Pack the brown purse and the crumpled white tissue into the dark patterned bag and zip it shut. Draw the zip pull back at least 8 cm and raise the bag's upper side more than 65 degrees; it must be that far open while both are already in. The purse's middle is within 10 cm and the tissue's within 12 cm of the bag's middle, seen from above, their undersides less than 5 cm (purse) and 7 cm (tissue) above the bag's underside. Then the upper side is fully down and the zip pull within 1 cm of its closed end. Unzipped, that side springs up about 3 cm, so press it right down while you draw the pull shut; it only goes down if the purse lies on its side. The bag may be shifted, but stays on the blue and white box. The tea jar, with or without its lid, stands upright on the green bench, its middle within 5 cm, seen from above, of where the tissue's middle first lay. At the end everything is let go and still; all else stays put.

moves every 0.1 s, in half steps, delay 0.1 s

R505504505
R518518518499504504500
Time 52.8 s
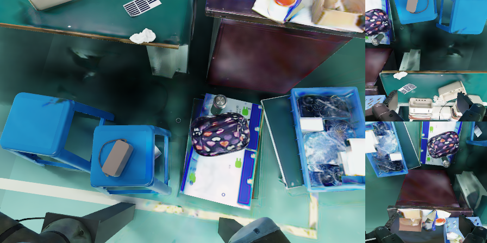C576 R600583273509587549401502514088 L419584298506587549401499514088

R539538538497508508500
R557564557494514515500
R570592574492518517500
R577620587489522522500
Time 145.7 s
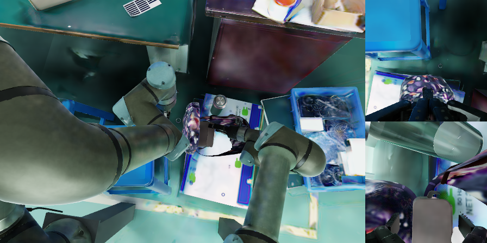C576 R547837324423555532556583492087 L489725314500600500503500600001

R494504503
R497502504
R497504504
R496502502
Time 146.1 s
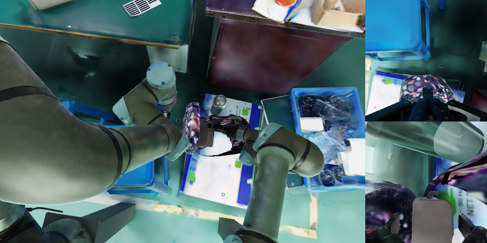C576 R546838324423555532556583492087 L489725314500600500503500600001

R494504503
R496502502
R497504504
R498502502
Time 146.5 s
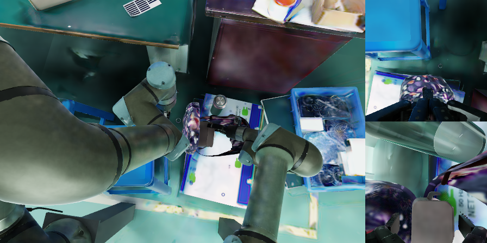C576 R545839324423555532555583492087 L489725314500600500503500600001

R496502502
R496502502
R494502503
R497502504
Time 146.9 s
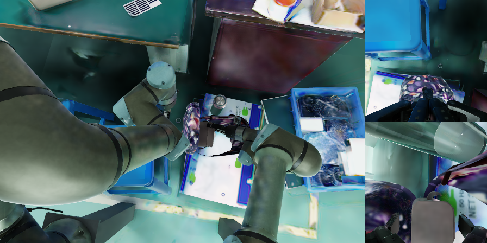C576 R544839325423555532555583492087 L489725314500600500503500600001

R496502502
R496504502
R496504502
R496502502
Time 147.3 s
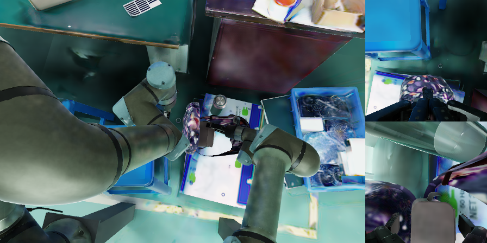C576 R544840325423555532555583492087 L489725314500600500503500600001

R496502502
R494502503
R494504503
R496502502
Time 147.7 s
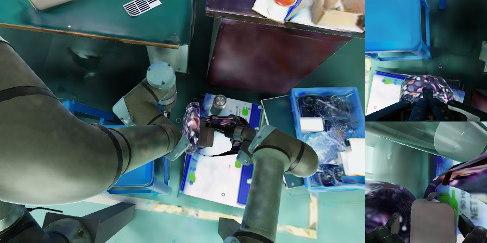C576 R543840325423555532555583492087 L489725314500600500503500600001

R498502502
R497502504
R497502504
R494502503
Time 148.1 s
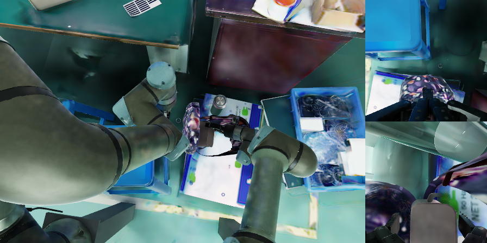C576 R542841326423555532555583492087 L489725314500600500503500600001

R496502502
R496504502
R496504502
R496502502
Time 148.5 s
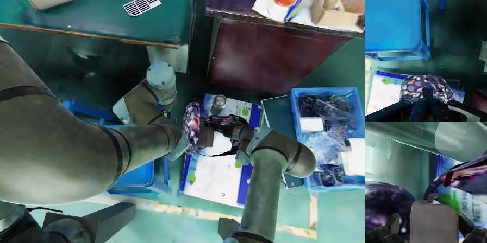C576 R542841326423555532556583492087 L489725314500600500503500600001

R494502503
R497502504
R494504503
R496502502
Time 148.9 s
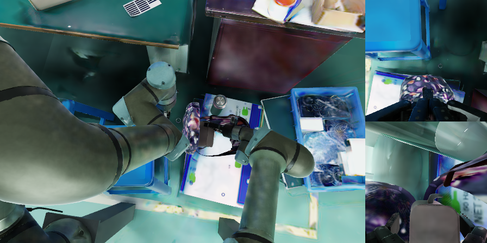C576 R541842326423555532556583492087 L489725314500600500503500600001

hold
hold
hold
hold
R500500502500502502460
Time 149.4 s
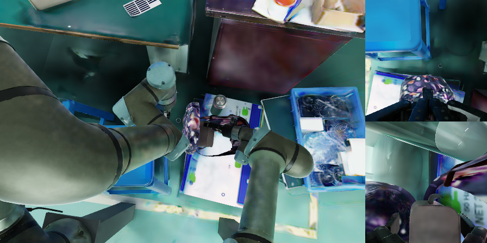C576 R540842326423555532556583492087 L489725314500600500503500600001

R500500502500502502460
R502500500500500500460
R502500500500500500460
R502500500500500500460
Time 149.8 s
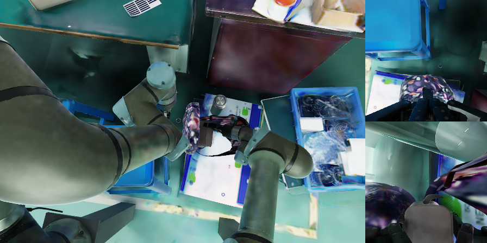C576 R540842326423555532555583492066 L489725314500600500503500600001

R500498502500500500460
R514476500500500500460
R526452499
R545430503
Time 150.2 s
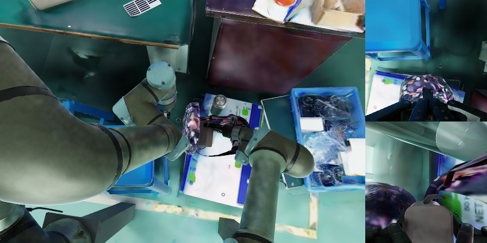C576 R542839326422554532555583492066 L489725314500600500503500600001

R549424502
R544446501500498498490
R536468500500494496490
R532492500499492494490
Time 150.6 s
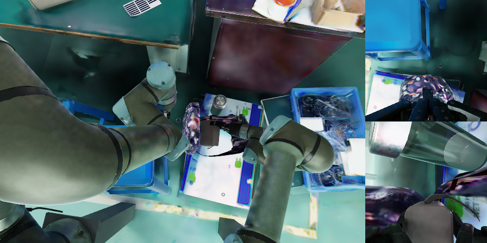C576 R549829326423555531555583492066 L489725314500600500503500600001

R534494500499492494490
R534496500500494496490
R532496500500494496490
R522496501
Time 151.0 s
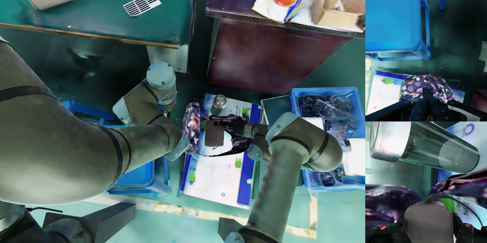C576 R555828325423558527558581494066 L489725314500600500503500600001

R520496500500496496490
R520496500500496498490
R522498499500496496490
R520498502500496498490
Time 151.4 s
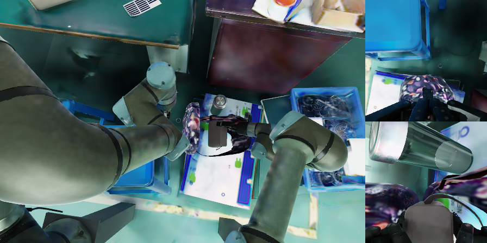C576 R558828324423559525560580496066 L489725314500600500503500600001

R520498502498496496490
R520498502
R518498502500496496490
R514502502
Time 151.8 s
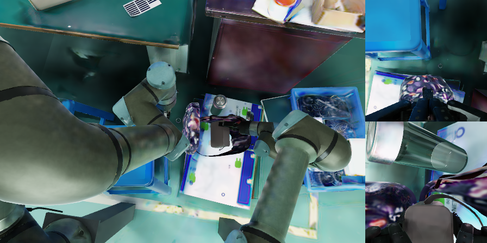C576 R561828324424561522562579496066 L489725314500600500503500600001

R510504503
R508506503
R506508497
R506508499
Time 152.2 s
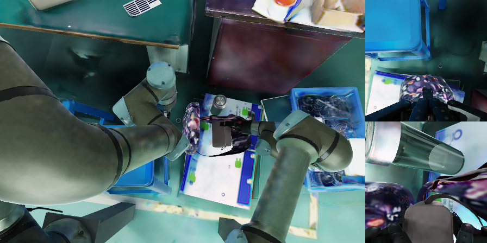C576 R563829325424561522562578497066 L489725314500600500503500600001

R504508500500498500490
R502506500
R502506498
R500506498
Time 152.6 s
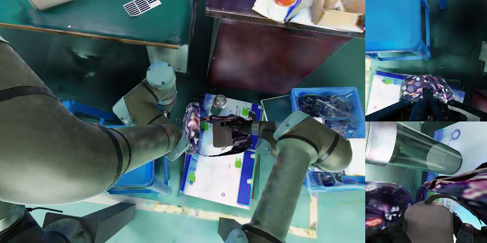C576 R564830325424561521562578498066 L489725314500600500503500600001

R500508498
R500508498
R500508498
R500508498
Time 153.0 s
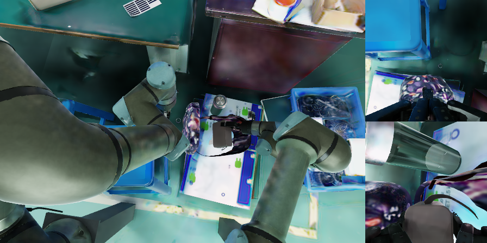C576 R564831325424561522562578498066 L489725314500600500503500600001

R498508498
R498508496
R498510496
R497510494
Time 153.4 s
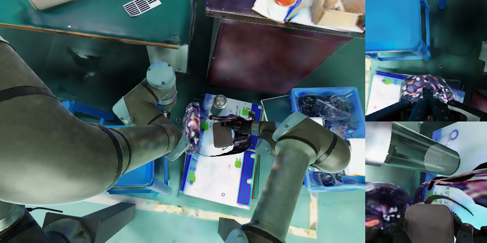C576 R564831325424561522562578498065 L489725314500600500503500600001

R497510494
R495508495
R497506494
R497504494
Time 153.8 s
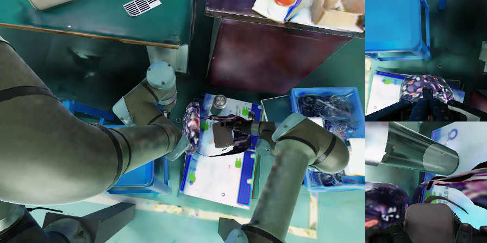C576 R564832325424561522562578498063 L489725314500600500503500600001

R497504494
R498504496
R498504496
R498504496
R496502497
R496502497
R499488494503508488490
R503472492509514477490
R507464491512518466490
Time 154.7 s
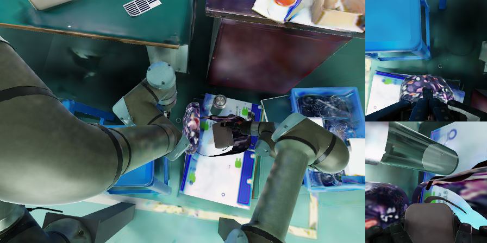C576 R564831324429566526567574496062 L489725314500600500503500600001

R512466499512514464490
R512478501505508461490
R512484503501502460490
R514490502499500458490
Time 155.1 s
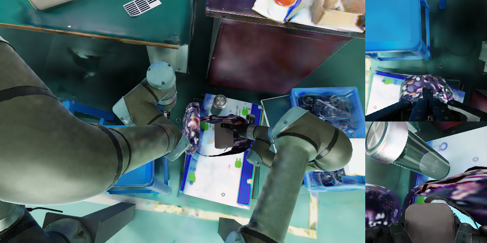C576 R566826323448579533582556495062 L489725314500600500503500600001

R514492502499500458490
R516498502499500458490
R519502504499500458490
R522506501499500458490
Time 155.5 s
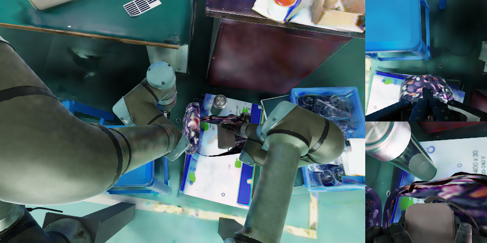C576 R569826323471590532594533495062 L489725314500600500503500600001

R523508503499500458490
R523512503499500460490
R518514502500500464490
R512514499499500474490
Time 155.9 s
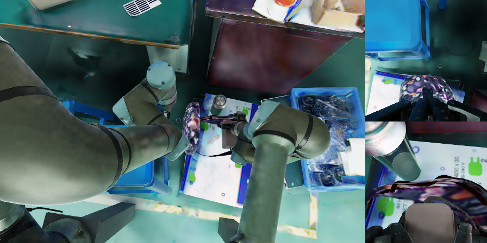C576 R573828323494595531600508495062 L489725314500600500503500600001

R506514499500500484490
R504516500499500494490
R504518500
R504514500500500498490
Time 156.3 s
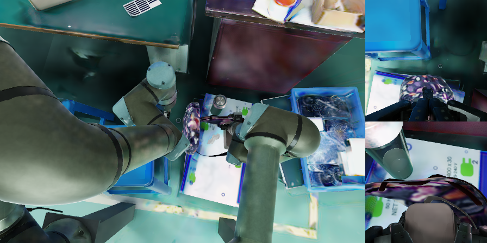C576 R574831323501595531600501495062 L489725314500600500503500600001

R502514500
R500512498
R500512500
R500510498
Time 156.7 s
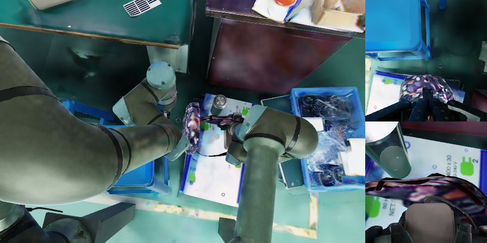C576 R575832323502595531600500495062 L489725314500600500503500600001

R500512498
R500510498
R500508500
R500506500
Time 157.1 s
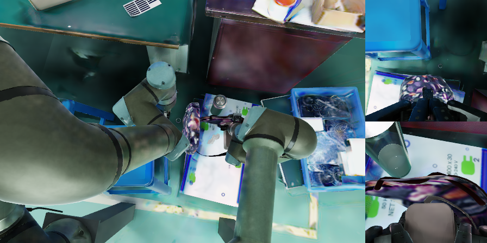C576 R575834323502595531600500495062 L489725314500600500503500600001

R500508500
R500508498
R500508498
R500508498
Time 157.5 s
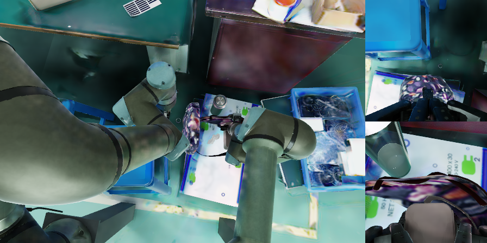C576 R575835323502595531600500495062 L489725314500600500503500600001

R500508500
R500508498
R500506498
R500506498
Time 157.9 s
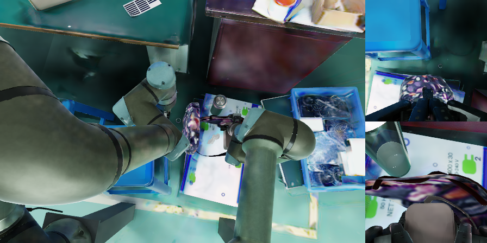C576 R575836323502595531600500495062 L489725314500600500503500600001

R500508500
R500508500
R500506500
hold
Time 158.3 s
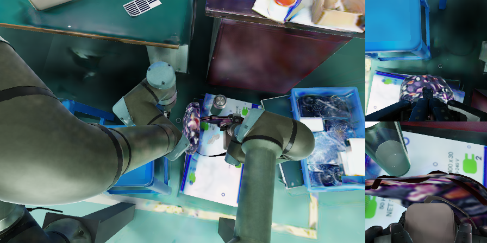C576 R575837323502595531600500495062 L489725314500600500503500600001

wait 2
R488500499
R476500501
R466500502
R466500502
R466500502
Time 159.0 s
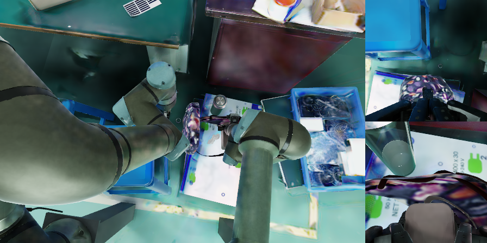C576 R570837323502595531600500495062 L489725314500600500503500600001

R466500502
R468500502
R468500502
R468500502
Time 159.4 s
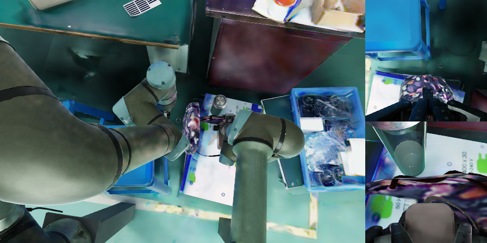C576 R564837324502595531600500495062 L489725314500600500503500600001

R466500504
R466500502
R466500502
R468498502500498502490
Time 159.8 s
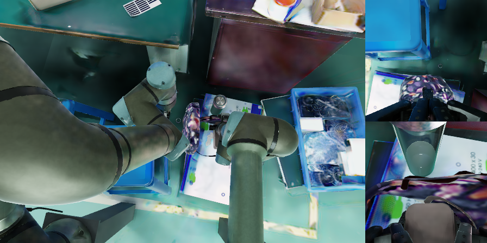C576 R558837324502595531600500495062 L489725314500600500503500600001

R470498504
R490494501502498516490
R508488503501500526490
R519488504501500524490
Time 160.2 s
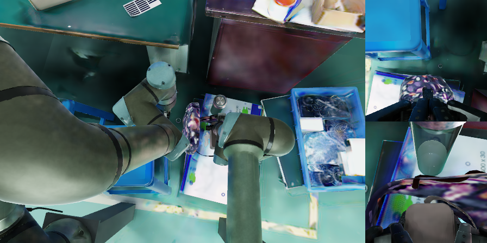C576 R556837323494595531600508496062 L489725314500600500503500600001

R515486506503500522490
R514490502503500522490
R520488502501500526490
R517490504502500530490
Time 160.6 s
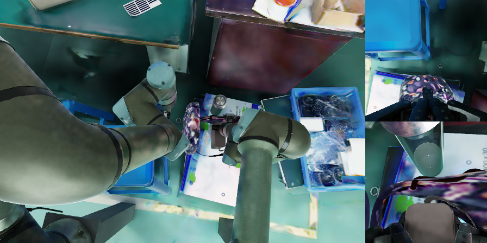C576 R558835324480593532597522496062 L489725314500600500503500600001

R517490504502500534490
R513492504504500530490
R508498499502500532490
R508500499502500536490
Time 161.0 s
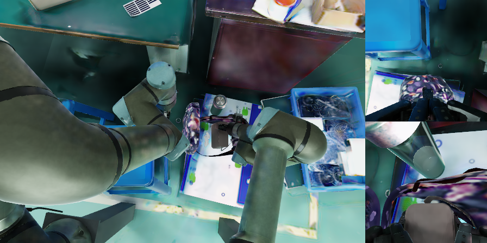C576 R560834324463587533591540496062 L489725314500600500503500600001

R508500499502500530490
R504502501502500530490
R500506500500500532490
R502506502502500530490
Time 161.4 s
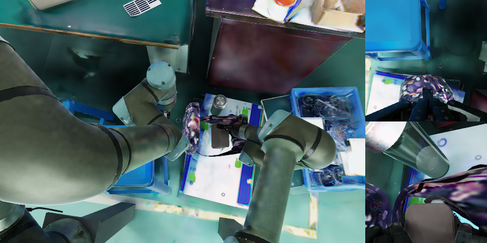C576 R562834324446577534581559496062 L489725314500600500503500600001

R500504500501500522490
R498504500502500518490
R500506500501500522490
R498506500500500520490
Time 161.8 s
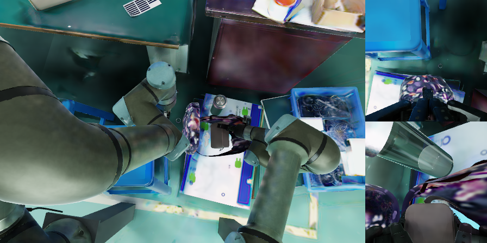C576 R561835324435568534572569497062 L489725314500600500503500600001

R500506500500500516490
R498504500501500512490
R500504500501500510490
R500504500501500508490
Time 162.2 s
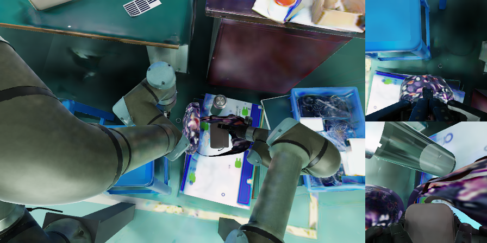C576 R561836324430562534566575497062 L489725314500600500503500600001

R500506500501500508490
R500504500501500510490
R500504500499500510490
R500504500499500510490
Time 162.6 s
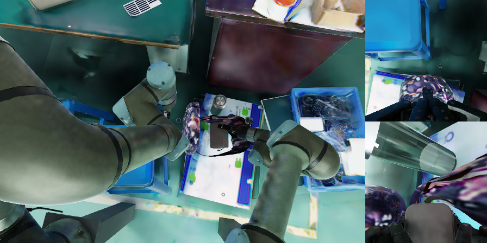C576 R561837324426558534561579498062 L489725314500600500503500600001

R500506500501500508490
R500504500501500510490
R500504500501500510490
R498502500501500506490
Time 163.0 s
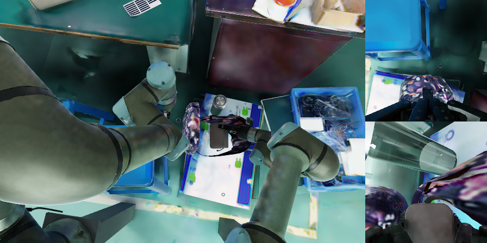C576 R561838324423554534556582498062 L489725314500600500503500600001

hold
hold
hold
hold
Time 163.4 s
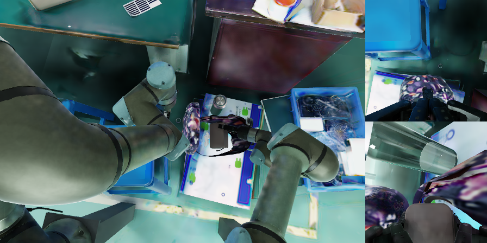C576 R561838324423553535556583498062 L489725314500600500503500600001

R500500500500500500525
R500500502500500500525
R512498501500500500525
R522494501500500500520
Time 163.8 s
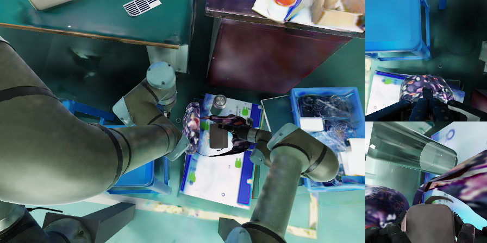C576 R561838324423553535556583498074 L489725314500600500503500600001

R532486500500500500508
R534478502
R548450500502496498500
R560428499503494496500
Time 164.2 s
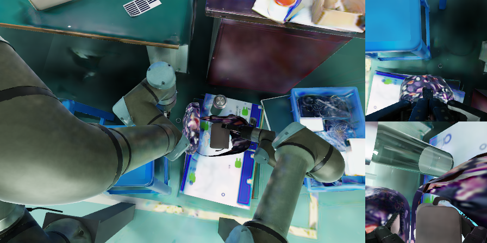C576 R567835324422553534556583498087 L489725314500600500503500600001

R572402499511482491500
R572398499516476486500
R574400495520468483500
R573408489518468484500
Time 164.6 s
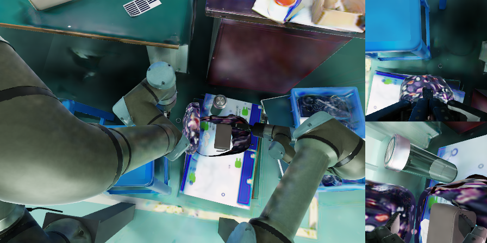C576 R579817323422556528561578513087 L489725314500600500503500600001

R566424482518466484500
R560436479520466481500
R557450475520468481500
R559452473520468481500
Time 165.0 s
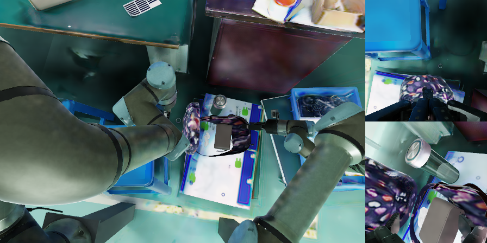C576 R590805319424562519564569535087 L489725314500600500503500600001

R559452471520466483500
R559452469520466481500
R559452469520466481500
R559452469520466481500
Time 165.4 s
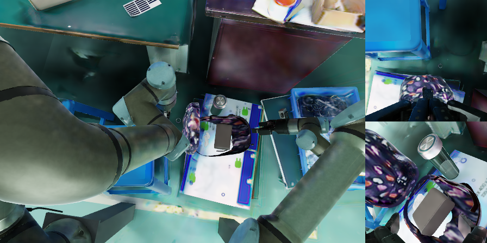C576 R600797313428568511561556555087 L489725314500600500503500600001

R559452471520466483500
R559452471520466483500
R559452471520468481500
R561452470520466481500
